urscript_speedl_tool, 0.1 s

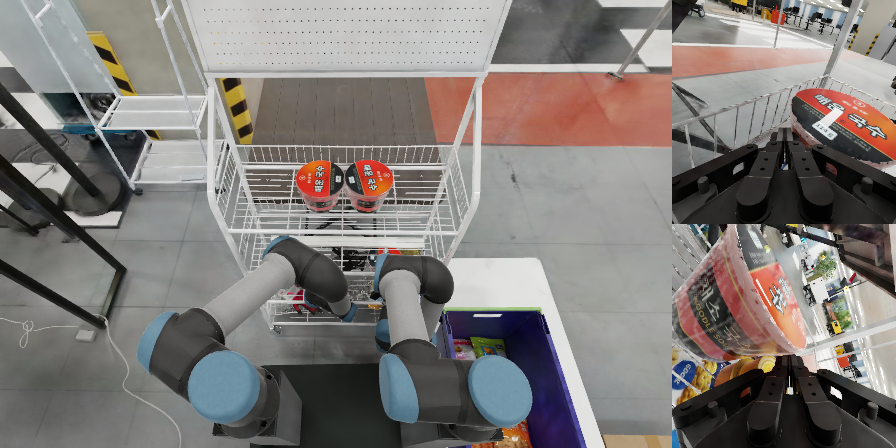R 247 1341 639, 29 23 93, 45 -89 8, 1. L 112 1348 722, 78 34 53, 62 -24 -75, 1. Camera 1817, -1 84 54, 100 1 0

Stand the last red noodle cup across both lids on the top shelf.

speedl(in_tool([0.026, -0.005, -0.035, 0.01, 0.13, -0.09]), a=5) # right
rq_move(255) # right
speedl(in_tool([-0.015, 0.003, -0.056, 0.11, 0.09, -0.07]), a=5) # left
rq_move(253) # left
